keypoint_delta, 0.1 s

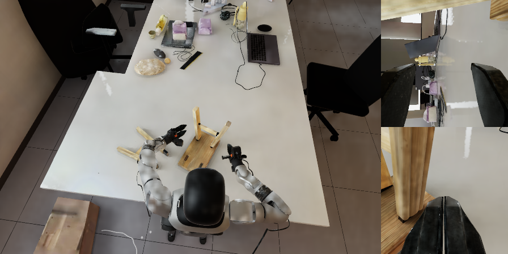R 214 937 461, -22 25 94, 98 1 22, 0. L -4 964 570, 77 13 62, -4 99 -16, 39. Camera 1057, 2 86 52, 100 -3 0

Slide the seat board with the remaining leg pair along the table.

R500500500 L501499500501505498502496500
